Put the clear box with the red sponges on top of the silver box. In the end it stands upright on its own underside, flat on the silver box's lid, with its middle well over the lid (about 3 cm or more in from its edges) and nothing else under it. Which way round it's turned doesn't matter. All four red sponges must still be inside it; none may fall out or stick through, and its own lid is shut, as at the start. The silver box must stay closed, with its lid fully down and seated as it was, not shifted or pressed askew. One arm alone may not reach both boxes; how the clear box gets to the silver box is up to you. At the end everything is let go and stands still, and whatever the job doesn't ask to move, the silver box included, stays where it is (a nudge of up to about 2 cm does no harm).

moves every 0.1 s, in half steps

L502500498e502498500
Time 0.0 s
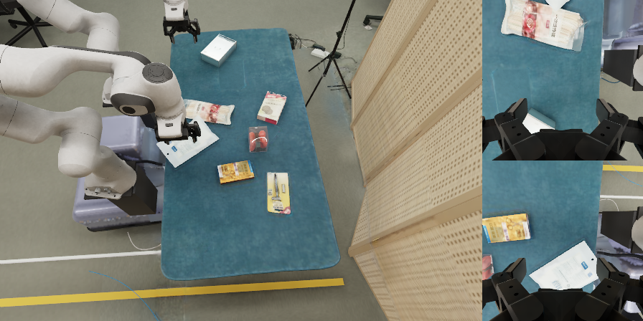C563 R449708374499600500400499491085e331624366 L442707498500600500400500495085e323624491

L508500497500496500500e508496503
L519498492500492500500e520490506
L529498485500488500500e531486509
L540498479500484500500e543482510
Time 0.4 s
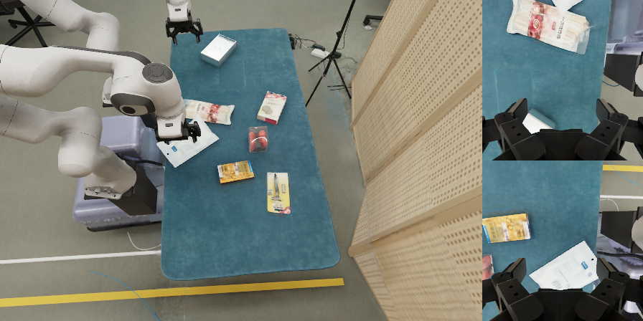C563 R449708374499600500400499491085e331624366 L445706496500600500401500488085e327622492

L546498476500480500500e549480510
L553498470500476500500e559478511
L559502463500474502500e567478510
L564506459500472502500e574480508
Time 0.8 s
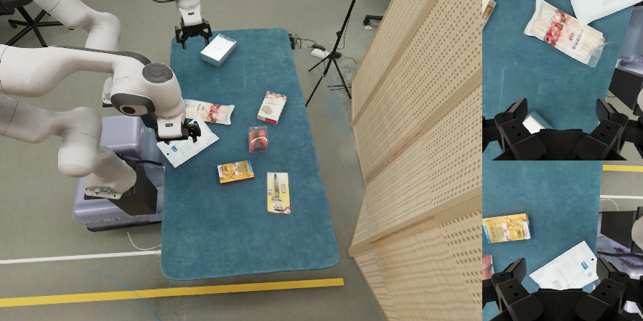C563 R449708374499600500400499491085e331624366 L456706489500600500404500470085e338618494

L570510454500468500500e580482505
L573512448500466500500e582486503
L571516442500466500500e587490498
L574524438500466500500e591494494
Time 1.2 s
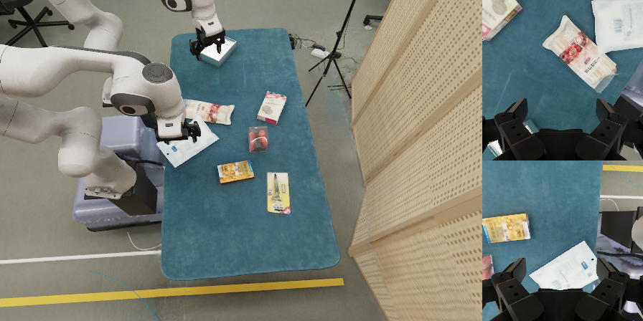C563 R449708374499600500400499491085e331624366 L471710478500600499415500447085e355616494

L574530432500464500500e593500488
L573536426500462502500e596506482
L573540422500462502500e596512476
L569544420500462500500e593518472
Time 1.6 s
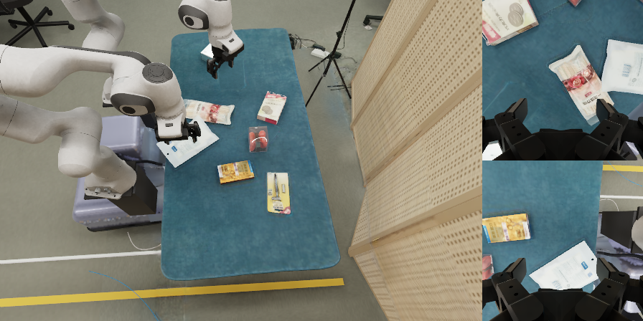C563 R449708374499600500400499491085e331624366 L485718462499600499433499426085e374618490

L562550413500462500500e585522469
L554554412502464500500e581528465
L552558414502464500500e578532461
L547560418502466500500e572536458
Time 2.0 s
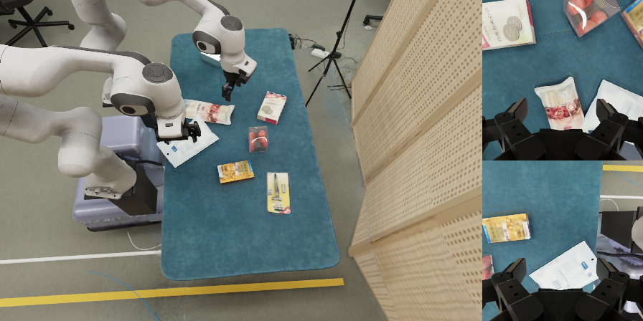C563 R449708374499600500400499491085e331624366 L496730443499600499456499410085e390623482

L539560421500468500500e564538457
L533560423500468500500e558540459
L527558424500470500500e550540458
L522556432502472500500e546540462
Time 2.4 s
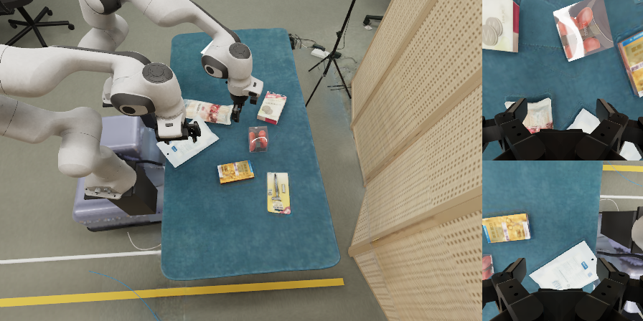C563 R449708374499600500400499491085e331624366 L501742427499600499478499403085e402631474

L518554437502476500500e537538463
L513548447500480498500e531534469
L510540455500482498500e524528474
L507532466500484500500e518524479
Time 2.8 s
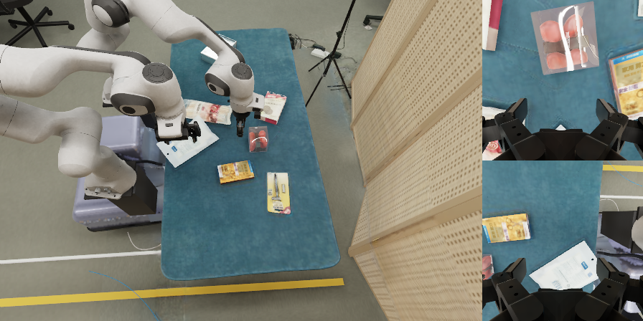C563 R449708374499600500400499491085e331624366 L503752417500600499492499400085e408637468

L506524474502490500500e514520483
L505514484e509512489
L502506496e502504496
L504500502
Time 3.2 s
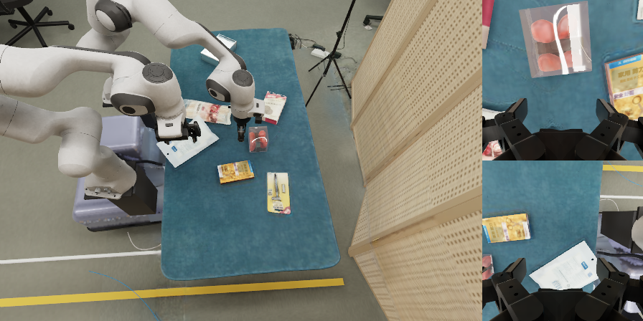C563 R449708374499600500400499491085e331624366 L503754414500600500495500400085e410640466

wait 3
L506520501500498500500
L510542499
L510556497
L508554497498498500500
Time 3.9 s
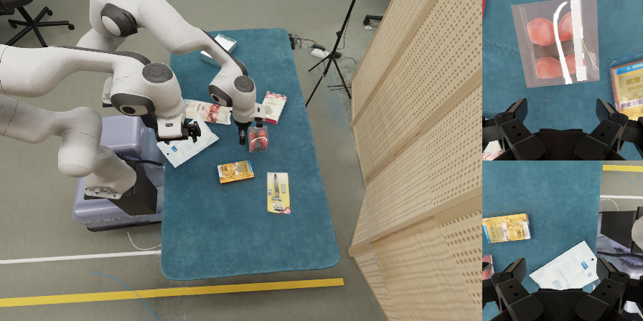C563 R449708374499600500400499491085e331624366 L505763414500600500496500400085e413643464

L508532499
L510520499
L516508497
L518504496
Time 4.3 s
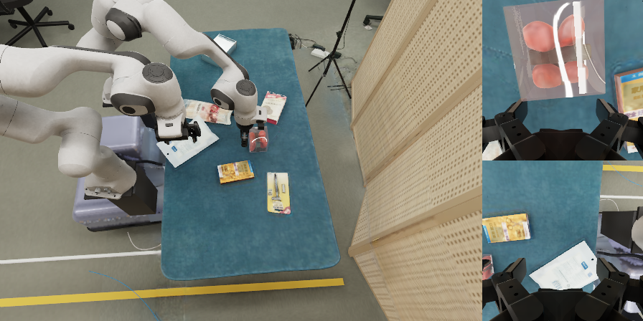C563 R449708374499600500400499491085e331624366 L507766414500600500497500400085e415647464

L522500496
L524500496
L536502497500490500500
L542502500500480500500
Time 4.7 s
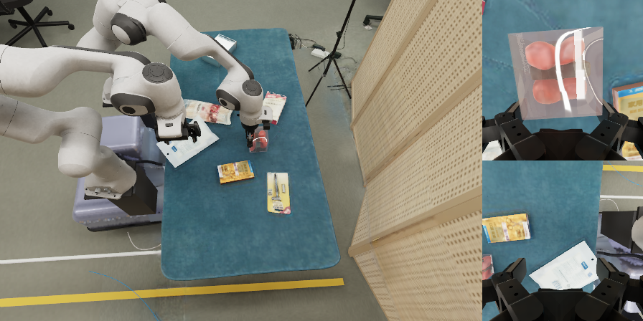C563 R449708374499600500400499491085e331624366 L513766414500600500502500400085e418651463

L550502502500486502500
L550500500500494502500
L538500499
L522502500
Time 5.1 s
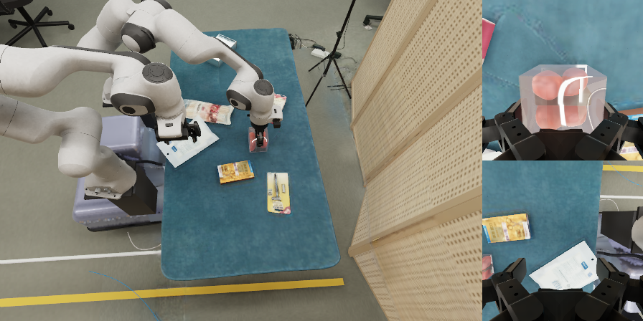C563 R449708374499600500400499491085e331624366 L522767414500600500508500400085e422657462

L506500499500500500460
L502500498500500500460
L500500500500500502460
L500500500500500502460
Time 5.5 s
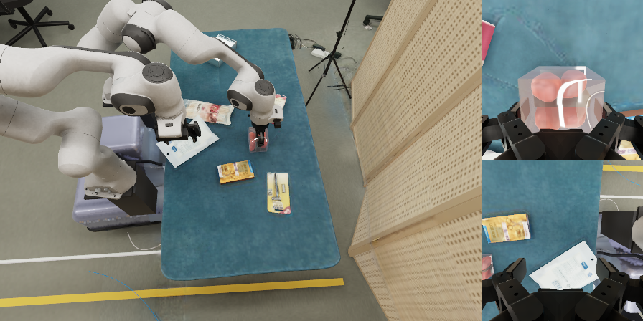C563 R449708374499600500400499491085e331624366 L523766414500600500508500400080e422657462

L500492498500500500460
L500482498
L500462498
L498448502
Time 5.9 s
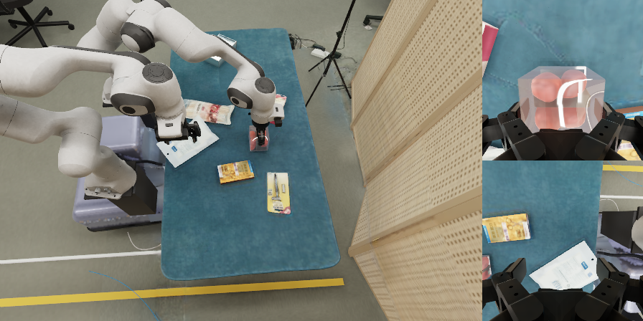C563 R449708374499600500400499491085e331624366 L523762414500600500507500400080e422656462

L496434502
L496430502
L498432500
L498436500
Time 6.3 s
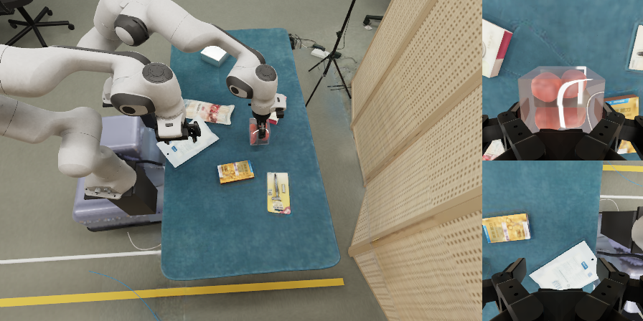C563 R449708374499600500400499491085e331624366 L523747414500600500507500400080e419651464

L498464500
L498490502
L500506502
L500504500
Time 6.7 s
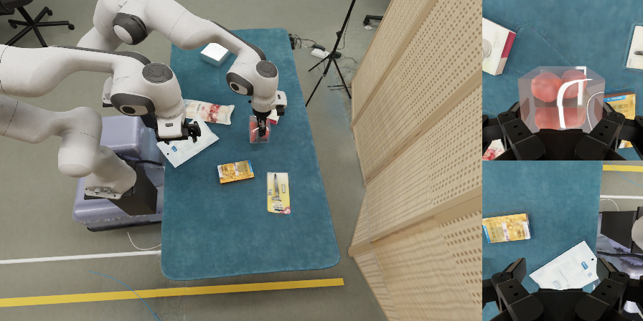C563 R449708374499600500400499491085e331624366 L523745414500600500508500400080e418650464

hold
hold
hold
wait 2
L504500518500498500490e501498508
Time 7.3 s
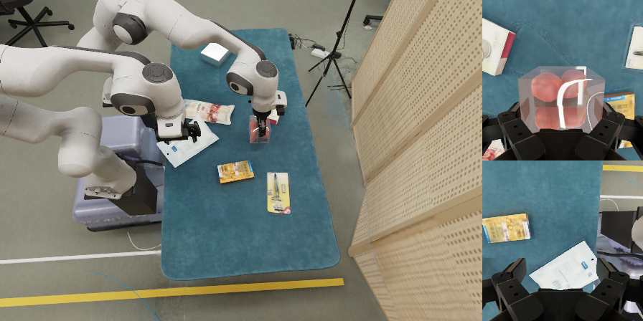C563 R449708374499600500400499491085e331624366 L523745414500600500508500400080e418649465

L516500566500490500490e504488526
L530498635500482500490e503476554
L533498702498474500490e499464580
L519500747498468500490e490456595
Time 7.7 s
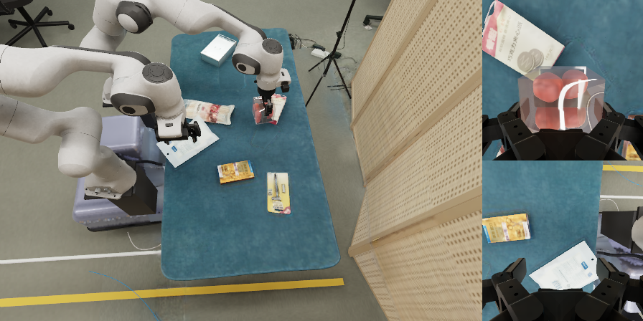C563 R449708374499600500400499491085e331624366 L529744447500600500524500403080e418644476

L494502773498464500490e477450602
L465504790498460500490e463448605
L430506795498458498490e447448604
L395508784498458498490e434448595
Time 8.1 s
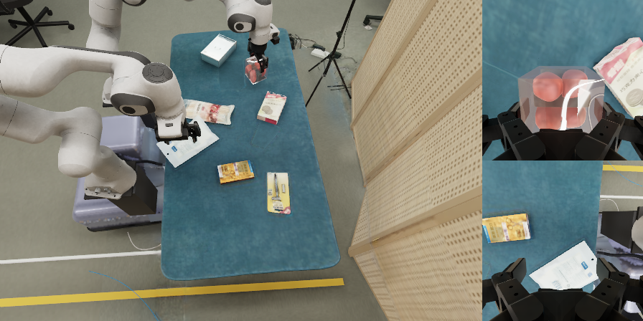C563 R449708374499600500400499491085e331624366 L519745510499600500554500416080e410634497

L365510757498458498490e425452580
L350510724500460498490e420458563
L345510685500464498490e422464547
L351512644500468500490e429470530
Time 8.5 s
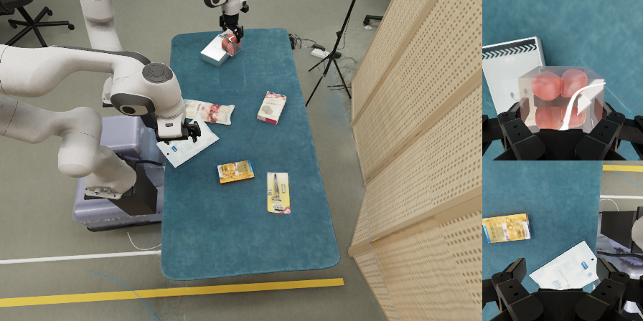C563 R449708374499600500400499491085e331624366 L487747557500600499577500436080e394626510

L372510605500474500490e442478517
L406508568500482498490e457484508
L447504535502490498490e474490502
L483502509e490496501
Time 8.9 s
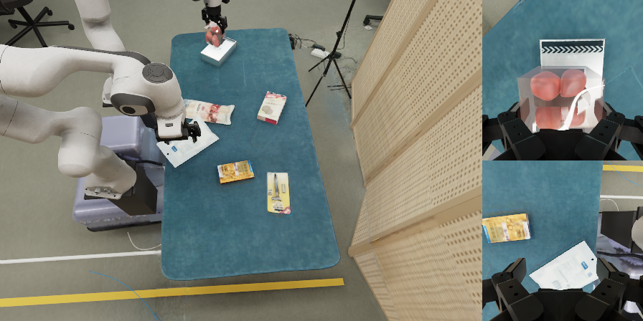C563 R449708374499600500400499491085e331624366 L469748570500600500584500446080e386623513

L504500496
L504500498
L500500504
hold
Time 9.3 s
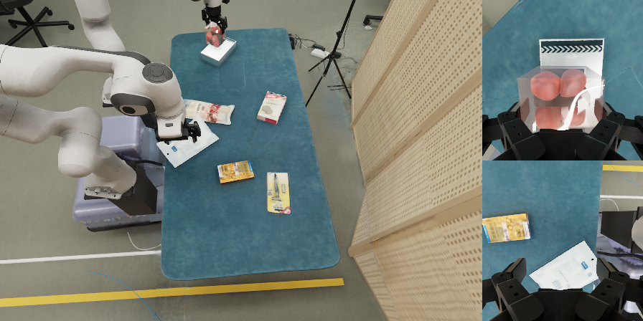C563 R449708374499600500400499491085e331624366 L469748570500600500584500446080e386623513

hold
hold
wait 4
L513514489
L524526478
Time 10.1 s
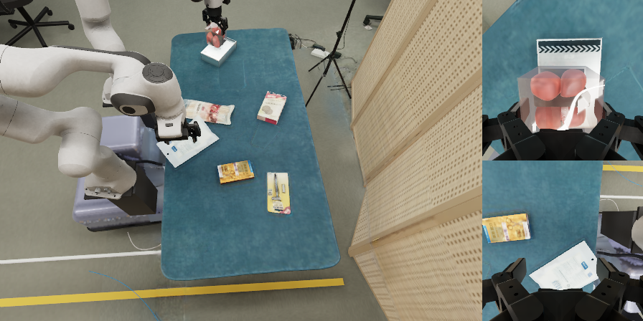C563 R449708374499600500400499491085e331624366 L470750568500600500584500446080e387623513

L520530482
L506522497
L495510508
L498506502
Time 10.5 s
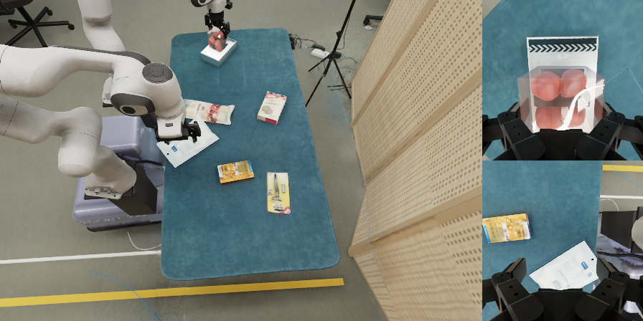C563 R449708374499600500400499491085e331624366 L472754567500600500584500446080e390625514

L500504496500500500514
L500502498500500500505
L498500500500500500505
hold
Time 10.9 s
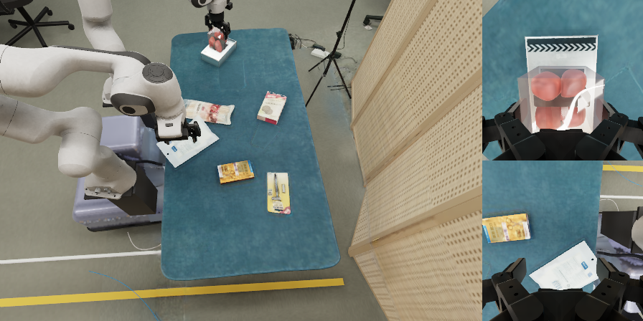C563 R449708374499600500400499491085e331624366 L472754567500600500584500446085e390625514

L498492500
L498484500
L498464500
L498452498
L498436498
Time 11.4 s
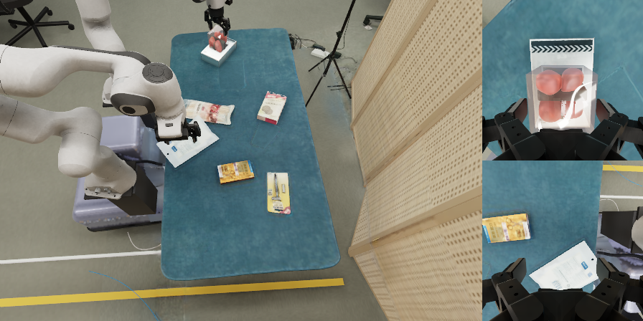C563 R449708374499600500400499491085e331624366 L472747567500600500584500446085e386623512

L498432498
L498432498
L498436496
L498464496
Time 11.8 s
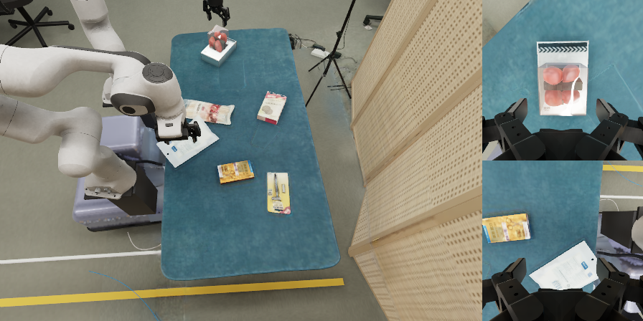C563 R449708374499600500400499491085e331624366 L472733567500600501584500446085e381620508

L498490496
L500506498
L502504498
hold
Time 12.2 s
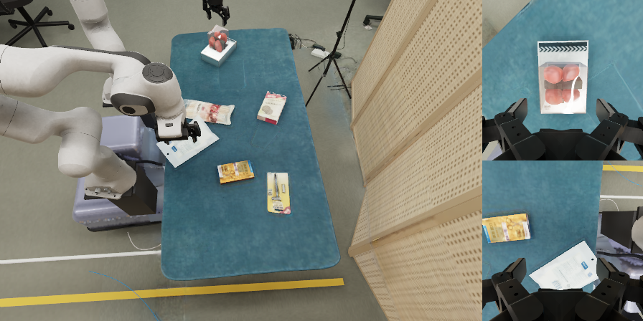C563 R449708374499600500400499491085e331624366 L472733567500600500584500446085e381620508

hold
hold
hold
hold
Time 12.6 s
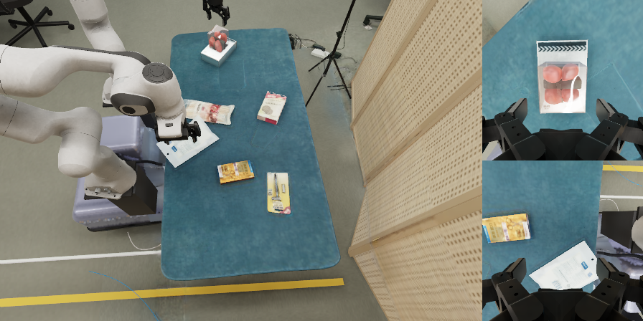C563 R449708374499600500400499491085e331624366 L472733567500600500584500446085e381620508

hold
hold
hold
hold
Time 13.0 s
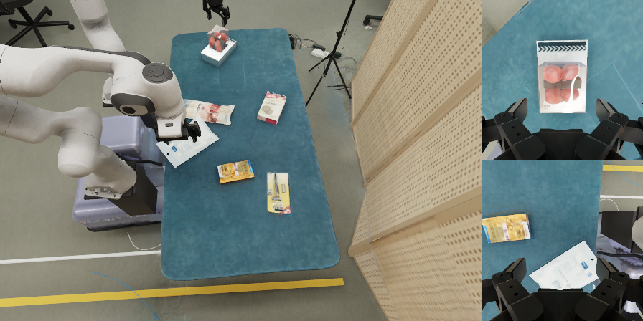C563 R449708374499600500400499491085e331624366 L472733567500600500584500446085e381620508

hold
hold
hold
hold
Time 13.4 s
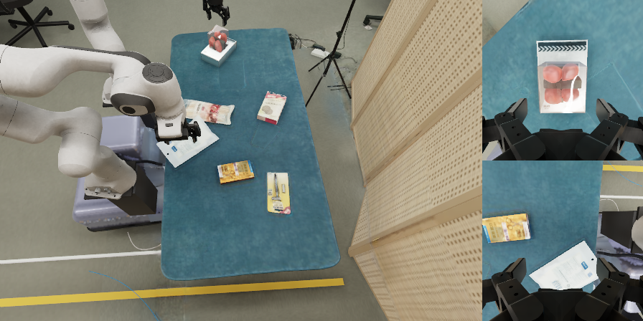C563 R449708374499600500400499491085e331624366 L472733567500600500584500446085e381620508

done
